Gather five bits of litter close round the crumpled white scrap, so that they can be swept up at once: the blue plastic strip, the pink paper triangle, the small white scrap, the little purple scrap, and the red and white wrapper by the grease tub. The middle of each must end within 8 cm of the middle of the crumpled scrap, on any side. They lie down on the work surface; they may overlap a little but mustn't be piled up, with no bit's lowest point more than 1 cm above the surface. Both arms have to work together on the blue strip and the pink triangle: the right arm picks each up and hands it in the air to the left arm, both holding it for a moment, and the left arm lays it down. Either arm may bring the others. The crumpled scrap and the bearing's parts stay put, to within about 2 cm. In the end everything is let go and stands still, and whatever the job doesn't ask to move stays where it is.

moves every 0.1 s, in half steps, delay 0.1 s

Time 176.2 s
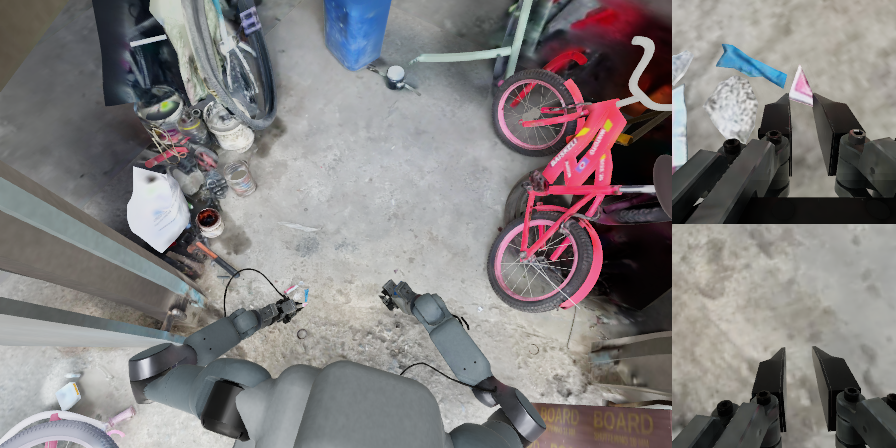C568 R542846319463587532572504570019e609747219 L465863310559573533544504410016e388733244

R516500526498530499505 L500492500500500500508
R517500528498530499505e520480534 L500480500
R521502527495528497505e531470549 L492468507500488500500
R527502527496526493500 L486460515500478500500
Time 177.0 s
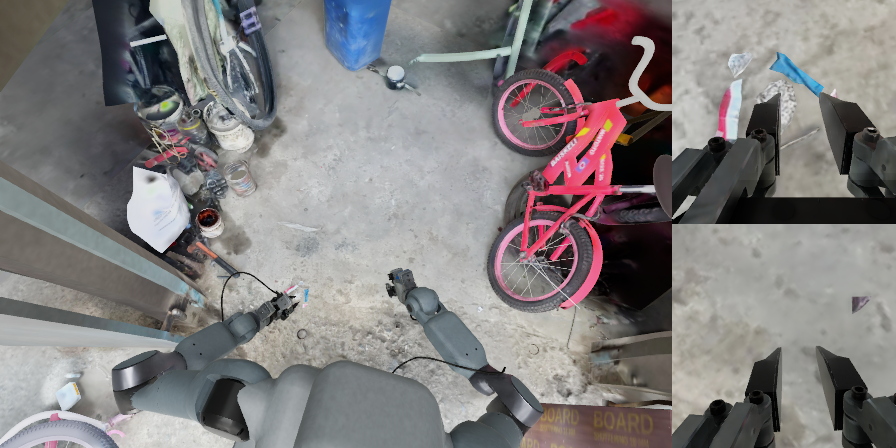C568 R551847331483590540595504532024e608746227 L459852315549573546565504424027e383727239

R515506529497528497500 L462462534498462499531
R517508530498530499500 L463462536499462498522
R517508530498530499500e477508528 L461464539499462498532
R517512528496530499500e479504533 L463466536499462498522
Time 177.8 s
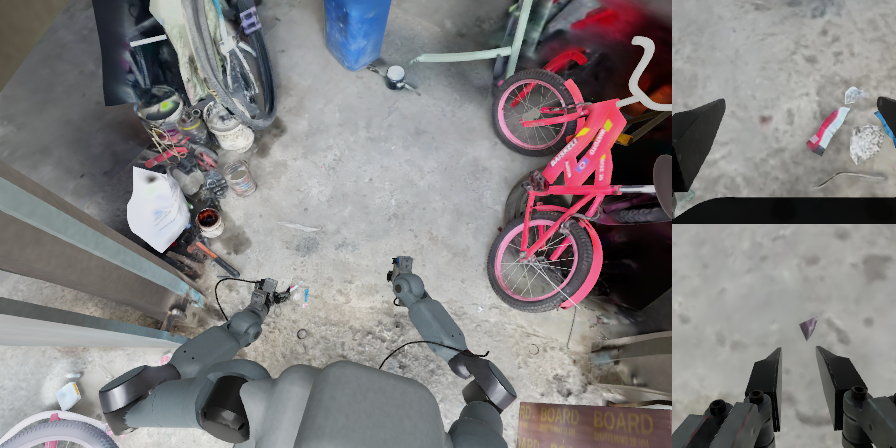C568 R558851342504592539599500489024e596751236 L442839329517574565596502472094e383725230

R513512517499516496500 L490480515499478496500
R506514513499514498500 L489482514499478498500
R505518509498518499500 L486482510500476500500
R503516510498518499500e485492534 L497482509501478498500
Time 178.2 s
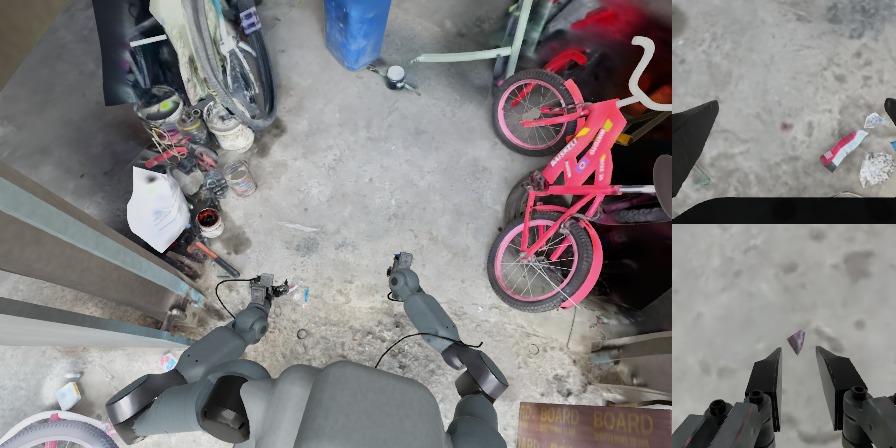C568 R561855345511593536597498475024e592751242 L439835332504574567600501492099e386729225

R503510510498512501500e501484533 L495486510499486498500
R507508508499508496500 L500490506499490498500
R503512503499510498500 L498486507500488500500
R496516501498512501500 L501488502499488498500
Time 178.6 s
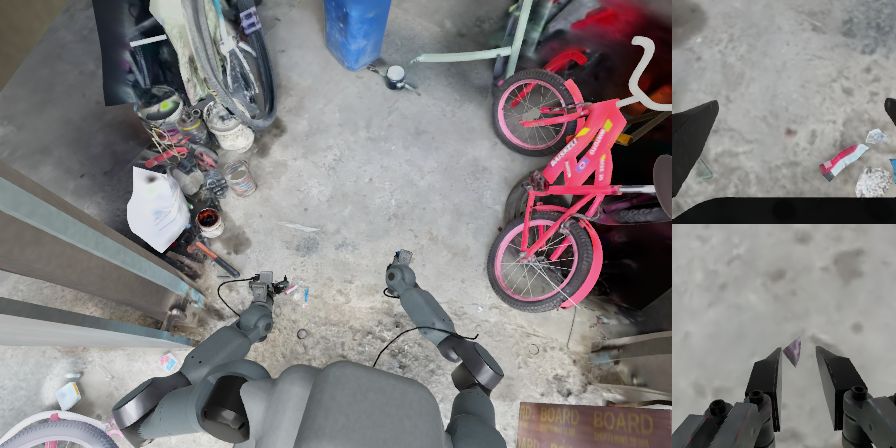C568 R562857347515593534594497466024e589750247 L437832333498575567600501502099e389732223

R502516499498514499500 L499486504501488498500
R501514502498512499500e488494522 L497488505500488500500
R496508501498506501500e499492517 L502492501500494500500
R503500503 L503494503
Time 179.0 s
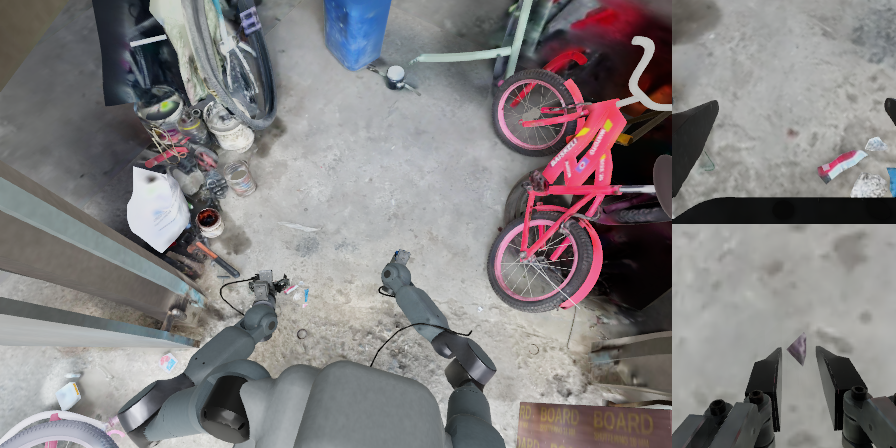C568 R562860347518593531591497458024e586750249 L437830333493575566599501510099e391734221

hold
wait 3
R498506501
R496512501
R496514501
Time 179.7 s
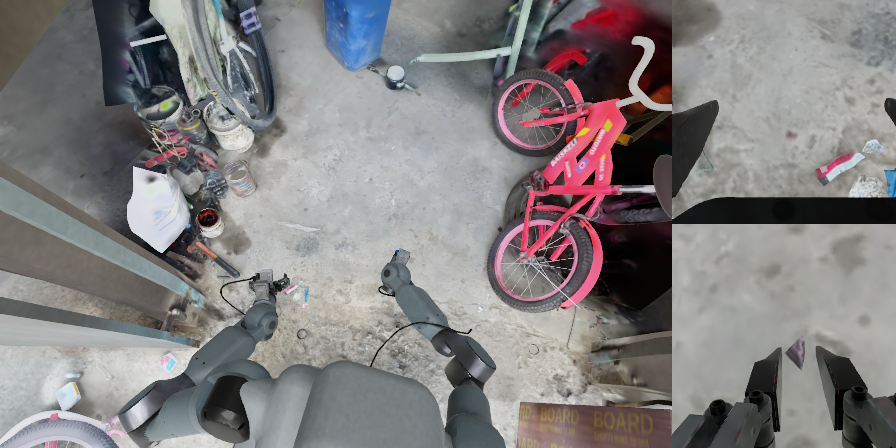C568 R562860347518593531591496458024e586750250 L437829333493575566599501510099e391735221

R501512502
R501512502
R500508500
R500506500e505492511
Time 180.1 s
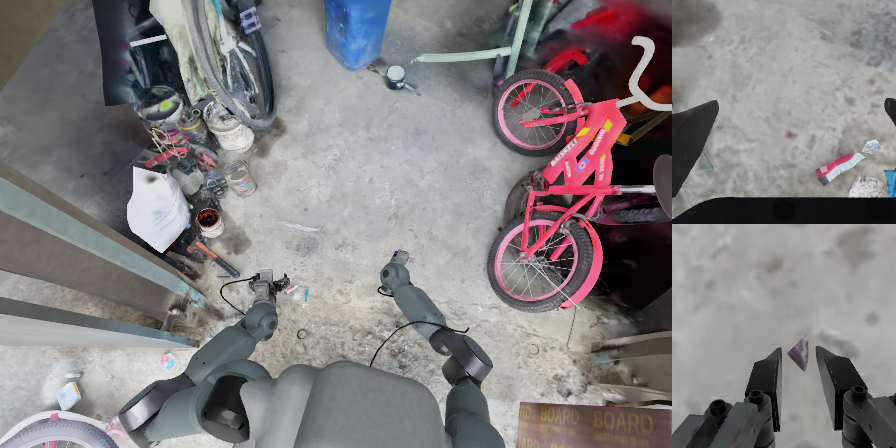C568 R561863347518593531591496458024e584750251 L437829333493574566599501510099e391735221

R501504502e508490512
R507504502
R508504500
R506506498
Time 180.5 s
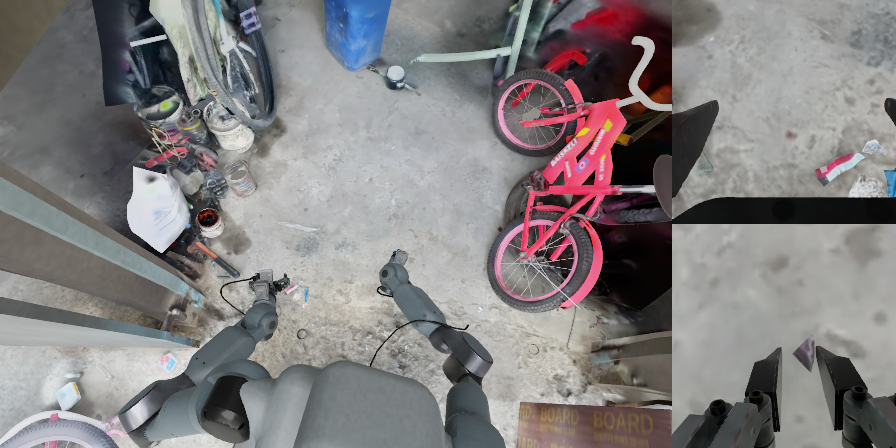C568 R561864347518593531591496459024e584749253 L437829333493574566599501510100e391735221

R502504499
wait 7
R503502495
R502502493
R502502493500500500494
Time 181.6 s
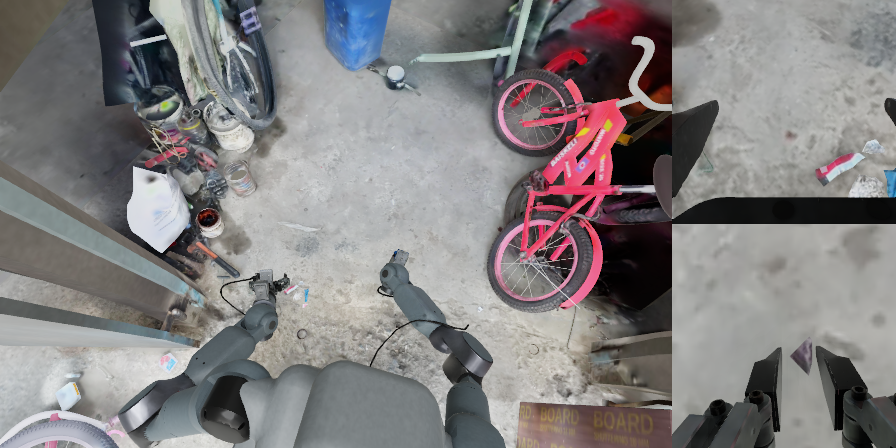C568 R561864347518593531591496458024e584749253 L437829333493574566599501510100e391735221

R503502495500500500494
R503502497500500500488
R505502496500500500489
R505502496500500500490
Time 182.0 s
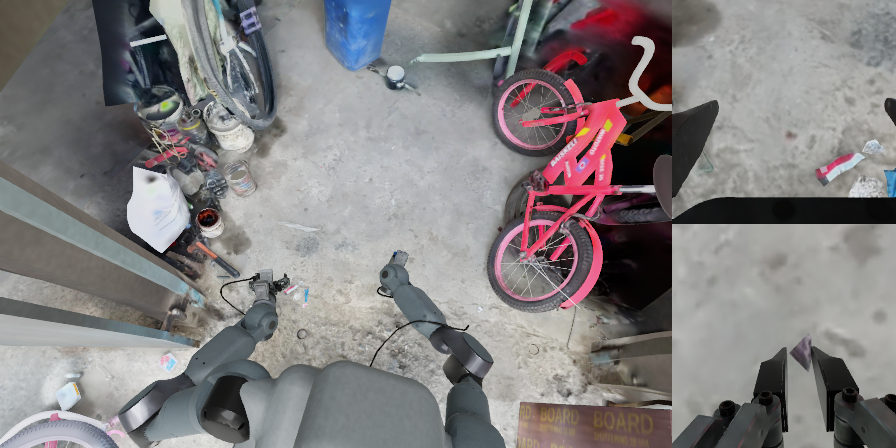C568 R561864347518593532591497458016e585749252 L437829333493574566599501510100e391735221

R503502497500500500492
R502502499500500500495
R502502499500502500495
R502494499500502500504
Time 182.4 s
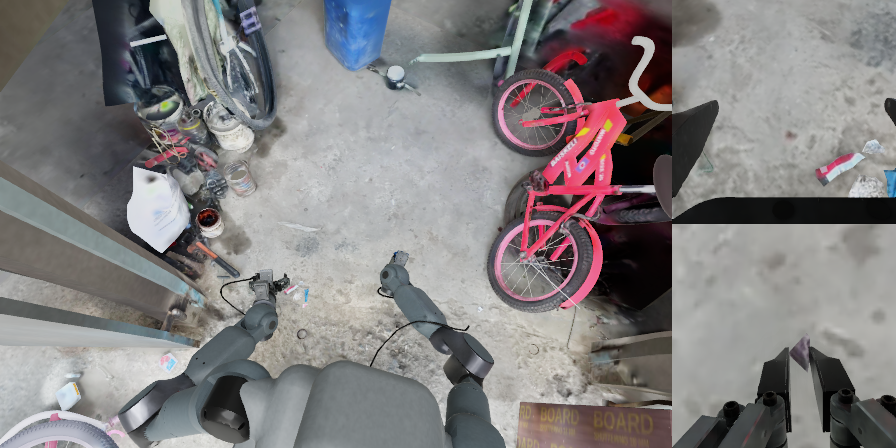C568 R561864347518593532591497459014e585749252 L437829333493574566599501510100e391735221

R502488501
R499468504
R495448506
R492460509
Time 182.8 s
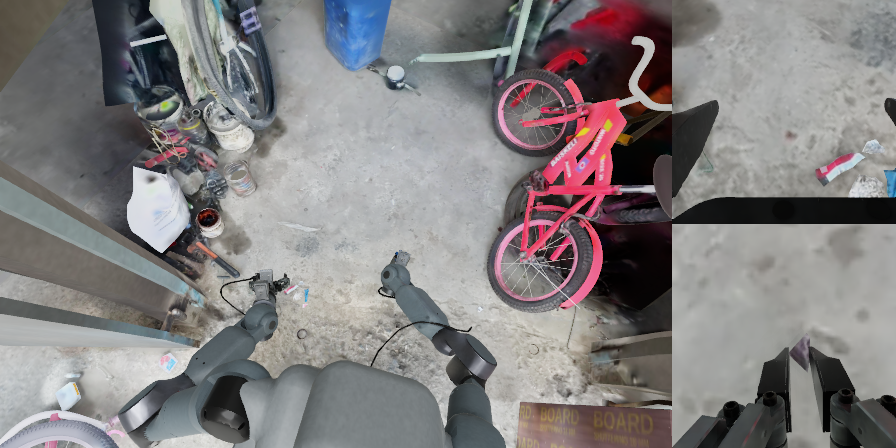C568 R563861346519593531590495458014e587749251 L437829333493574566599501510100e391735221

R490482509
R493494506
R495496506
R495496506
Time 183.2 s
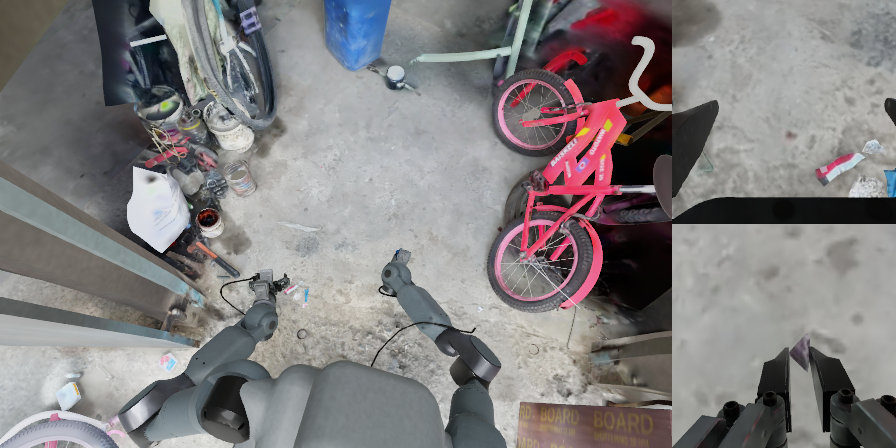C568 R562858346518593531591496458014e589748251 L437829333493574566599501510100e391735221

R497498503
hold
hold
hold
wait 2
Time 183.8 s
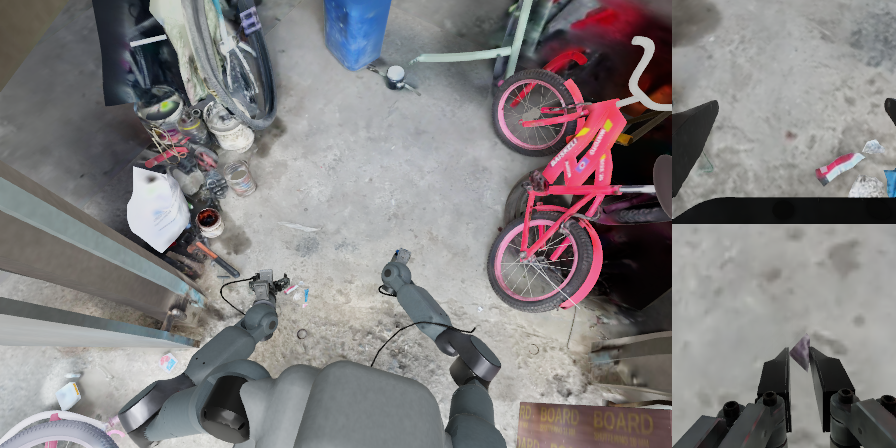C568 R562857347518593531591496458014e589748251 L437829333493574566599501510100e391735221

hold
R491486497502488499500
R482474495504478501500
R462472486507470502500
R443476477509466503500
R451486477505476503500
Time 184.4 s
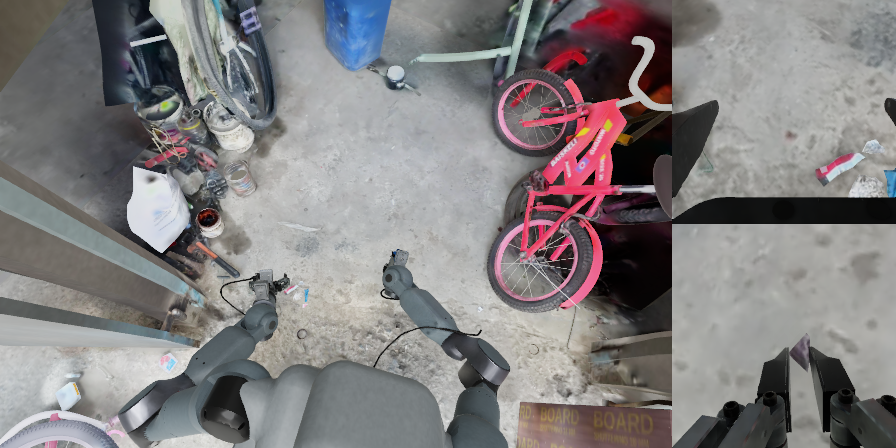C568 R556852346511592538596499472014e594747248 L437829333493574566599501510100e391735221

R451494475504478501500
R443492477507472502500e521488500
R446496472505474503500e520486503
R451496477504476501500
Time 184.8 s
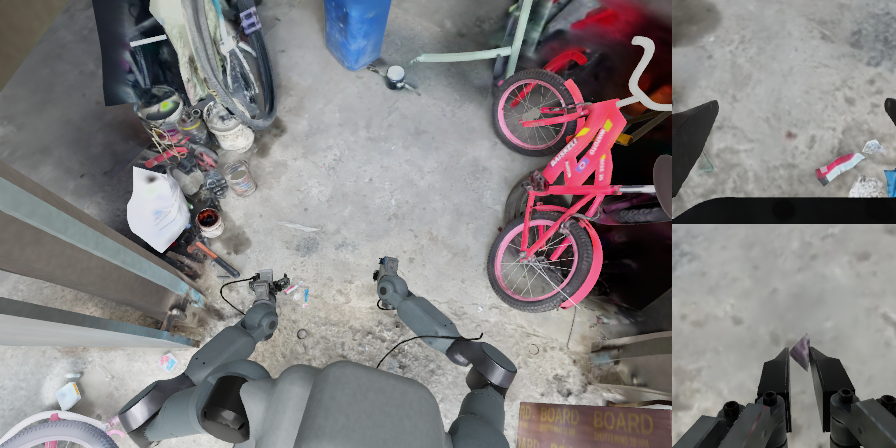C568 R544850342502590543600503490014e598746246 L437829333493574566599501510100e391735221

R443496477506472500500
R447500476504476501500
R448502474505476503500
R443500475507472502500
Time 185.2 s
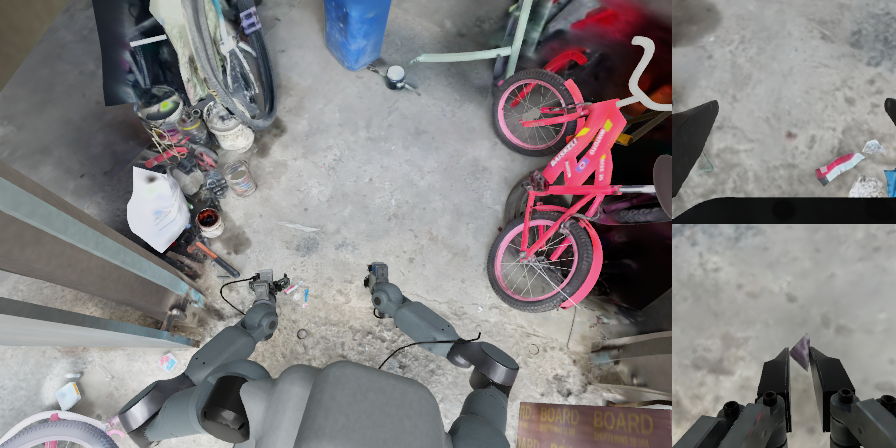C568 R532849338493589546600504508014e599745247 L437829333493574566599501510100e391735221

R451502475506476500500
R450504477506476500500
R439504476507472502500
R443504477505476503500
